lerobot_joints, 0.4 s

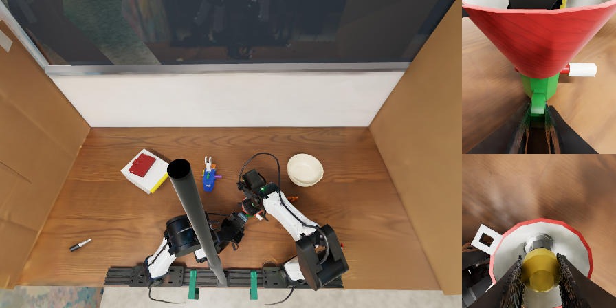R joints 27 82 53 -45 0 -7, 260 -119 105, 22 11 -97, 56 -83 4, 34. L joints -65 123 25 74 -22 -8, 225 -84 24, 69 -61 -38, -66 -75 -1, 13. Camera -91 -44 1017, 55 2 -83, 1 -100 -1
{"right_j1.pos": 26.8, "right_j2.pos": 82.2, "right_j3.pos": 52.5, "right_j4.pos": -45.3, "right_j5.pos": -0.2, "right_j6.pos": -7.2, "right_grip.pos": 35, "left_j1.pos": -65.2, "left_j2.pos": 122.6, "left_j3.pos": 24.7, "left_j4.pos": 74.0, "left_j5.pos": -22.1, "left_j6.pos": -8.4, "left_grip.pos": 13}

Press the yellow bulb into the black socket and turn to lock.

{"right_j1.pos": 29.2, "right_j2.pos": 81.7, "right_j3.pos": 52.3, "right_j4.pos": -45.3, "right_j5.pos": 4.0, "right_j6.pos": 10.1, "right_grip.pos": 0, "left_j1.pos": -65.2, "left_j2.pos": 122.6, "left_j3.pos": 24.7, "left_j4.pos": 74.0, "left_j5.pos": -22.1, "left_j6.pos": -8.4, "left_grip.pos": 0}
